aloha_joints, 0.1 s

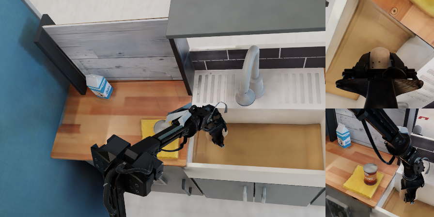R joints -26 27 21 0 35 32, 310 -150 -1, 13 -7 -99, 84 54 7, 33. Camera 9 -246 797, 41 27 -87, 11 -96 -24
[-0.455, 0.463, 0.366, -0.005, 0.603, 0.555, 0.63]

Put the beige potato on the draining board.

[-0.430, 0.380, 0.289, -0.006, 0.743, 0.551, 0.35]
